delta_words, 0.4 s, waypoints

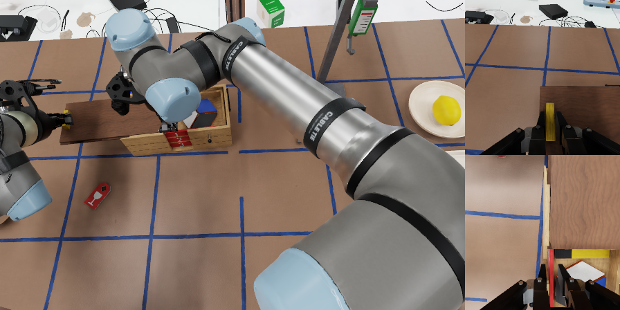R -184 662 391, 0 100 0, -10 0 100, 19. L -483 662 422, -6 77 64, 99 0 10, 17. Camera 798, -4 91 42, 100 5 0

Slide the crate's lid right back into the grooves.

R right 30 up 18 near 9 tipaway 0 close 1 L right 5 away 1 tipaway 0 open 1
